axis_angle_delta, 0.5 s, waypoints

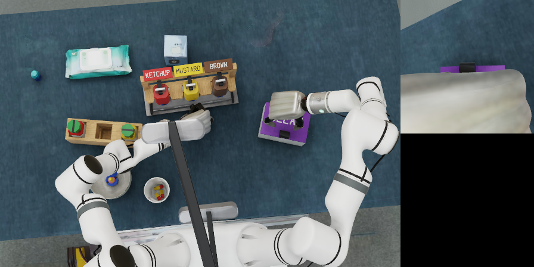R 330 -258 118, -55 -4 -84, 30 92 -24, 53, tips -20 89 127, -33 138 146, -32 81 87, -42 81 67, -56 83 54. L 413 5 25, 49 2 -87, 2 -100 -1, 37, tips -3 92 123, 13 129 146, 18 80 84, 35 78 77, 50 82 63. Camera 63 27 1569, 18 -2 -98, -11 -99 0

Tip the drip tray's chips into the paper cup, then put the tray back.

right position: 0.0 0.0 0.0; gripper: 5.8; thumb: 0.0 0.1 -0.1; index: 0.0 0.0 0.0
left position: -2.7 1.7 3.3; rotation: -0.81 -0.05 0.59 3.1; gripper: 4.4; thumb: 0.0 0.0 -0.1; index: 0.0 0.0 0.0
